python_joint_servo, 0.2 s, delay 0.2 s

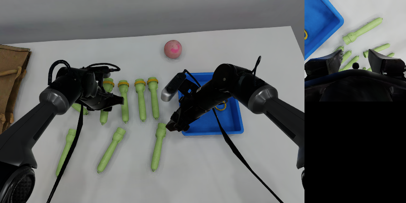R joints 13 123 -84 34 57 -49, 365 -68 125, -7 46 -89, -74 57 35, 53. L joints -20 132 -96 -2 52 -10, 441 140 78, 11 -9 -99, 14 99 -7, 22. Camera 166 18 747, 38 -4 -92, -8 -100 0
right.servo_j([0.228, 2.148, -1.468, 0.597, 1.001, -0.862])
right.gripper.move(0.053)
left.servo_j([-0.347, 2.295, -1.683, -0.040, 0.916, -0.176])
left.gripper.move(0.022)

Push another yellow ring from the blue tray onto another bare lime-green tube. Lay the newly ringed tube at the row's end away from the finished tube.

right.servo_j([0.149, 2.176, -1.529, 0.402, 1.032, -0.852])
right.gripper.move(0.052)
left.servo_j([-0.366, 2.466, -1.801, 0.078, 0.869, -0.434])
left.gripper.move(0.000)
